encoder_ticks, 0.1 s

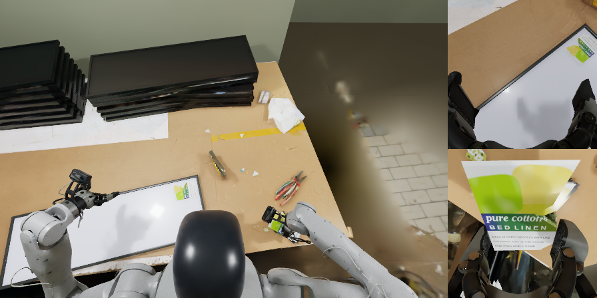R joints -70 26 77 -139 8 -17 71, 231 -327 56, 0 -1 -100, 87 -49 1, 81. L joints 111 -32 -161 -117 -8 -18 -82, 349 448 258, 75 -32 -58, -38 -92 2, 121. Camera 80 -44 1129, 46 1 -89, 2 -100 0
1253,2344,2921,463,2142,1859,2857,81,3307,1689,218,717,1953,1841,1120,121

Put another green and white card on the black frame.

1085,2368,3103,443,2174,1904,2829,70,3307,1689,218,717,1953,1841,1120,121
